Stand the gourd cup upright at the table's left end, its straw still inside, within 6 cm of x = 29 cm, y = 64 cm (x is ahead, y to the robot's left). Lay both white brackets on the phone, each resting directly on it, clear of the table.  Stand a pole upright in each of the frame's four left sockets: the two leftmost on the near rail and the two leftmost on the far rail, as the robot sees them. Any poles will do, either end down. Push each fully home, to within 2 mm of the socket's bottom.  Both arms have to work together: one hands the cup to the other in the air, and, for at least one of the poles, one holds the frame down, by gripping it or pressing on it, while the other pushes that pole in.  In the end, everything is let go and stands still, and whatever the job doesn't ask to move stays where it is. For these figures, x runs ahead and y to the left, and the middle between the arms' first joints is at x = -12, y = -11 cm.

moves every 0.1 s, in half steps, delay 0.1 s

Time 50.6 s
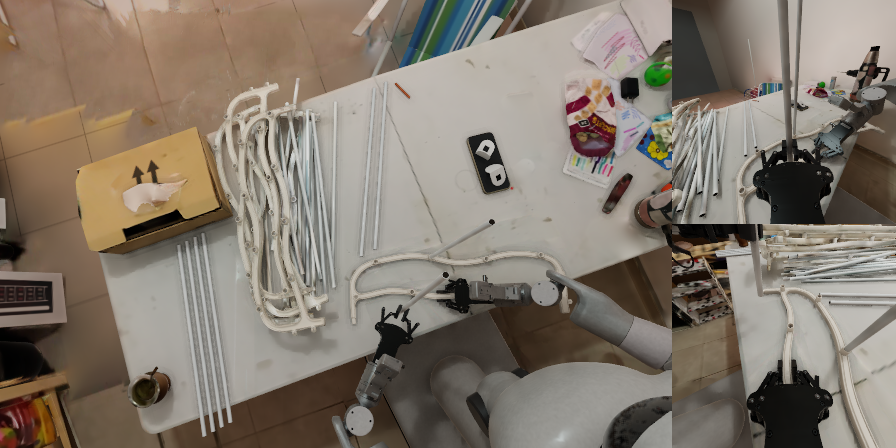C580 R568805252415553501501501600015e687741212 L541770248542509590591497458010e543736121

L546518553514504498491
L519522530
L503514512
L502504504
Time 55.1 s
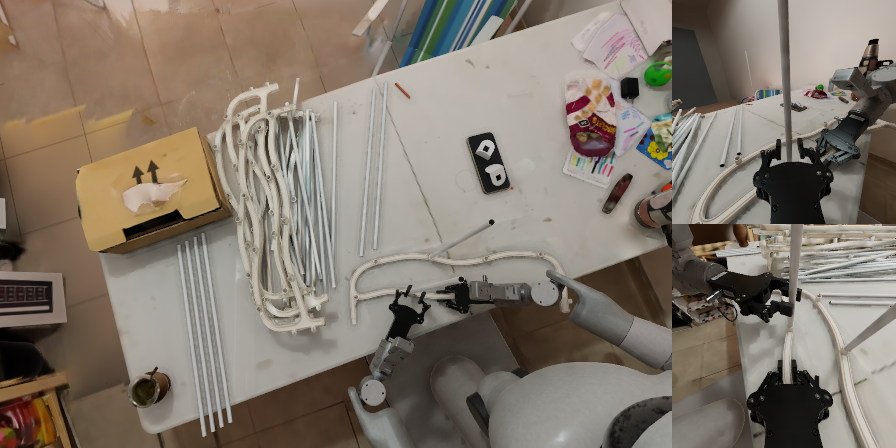C580 R568805252415553500501501600015e687741212 L550787257544500590590499456030e547746136

L493496487
L489492477
L476488449498500500500
L462482427496500500500
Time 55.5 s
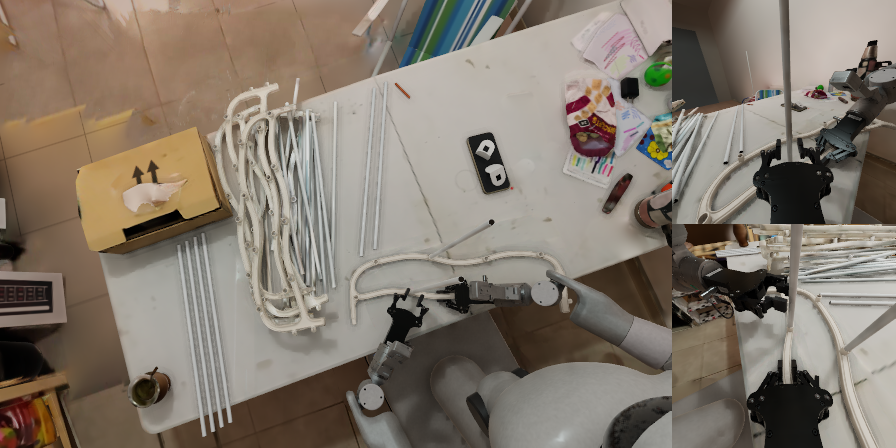C580 R568805252415553500501501600015e687741212 L548785254544500590590499456030e546744132

L431496414474502501500
L407506411454504501500
L390510419451504503500
L387518429451502505500
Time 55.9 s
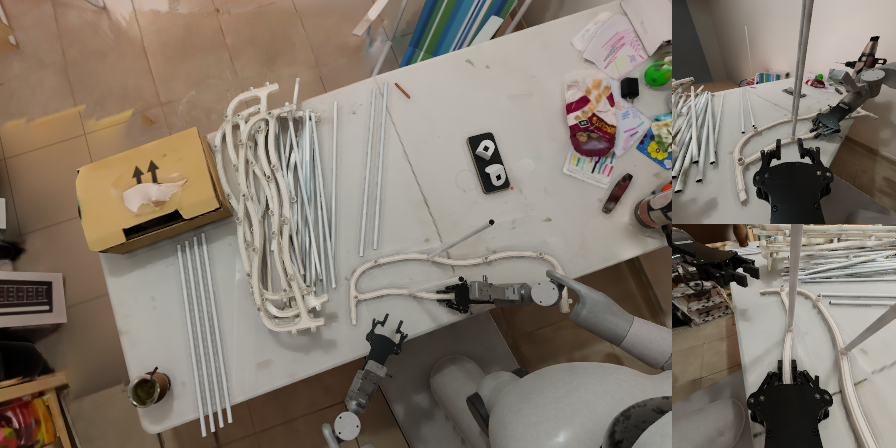C580 R568805252415553500501501600015e687741212 L532785237544519587590488457030e537735120

L378520440451500507495e431460484
L375520446451500507495e426464498
L370518453453496509494
L368518455453494511500
